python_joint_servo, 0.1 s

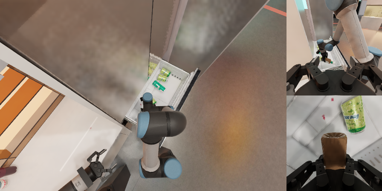R joints -206 -55 126 -151 -93 -17, 441 -326 147, -17 3 -99, -14 -99 0, 48. L joints -227 -135 150 -170 -117 11, 236 31 615, 22 -90 -39, -97 -24 2, 85. Camera 233 -170 1432, 27 -13 -95, -46 -89 0
right.servo_j([-3.594, -0.966, 2.198, -2.636, -1.619, -0.301])
right.gripper.move(0.048)
left.servo_j([-3.968, -2.351, 2.623, -2.961, -2.034, 0.197])
left.gripper.move(0.085)

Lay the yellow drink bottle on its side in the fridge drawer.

right.servo_j([-3.595, -0.698, 2.171, -2.876, -1.619, -0.302])
right.gripper.move(0.034)
